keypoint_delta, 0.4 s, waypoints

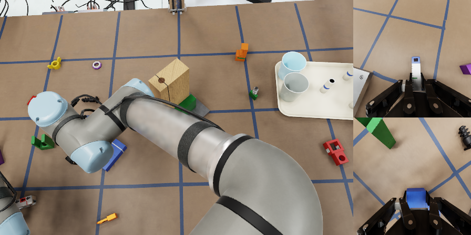R -291 794 246, 0 100 0, 60 0 80, 53. L -536 790 76, -36 93 -11, -31 0 95, 25. Camera 809, -4 91 41, 100 4 0

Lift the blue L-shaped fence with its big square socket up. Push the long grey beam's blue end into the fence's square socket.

R518437492498498550454499483 L501445503513502477499503525
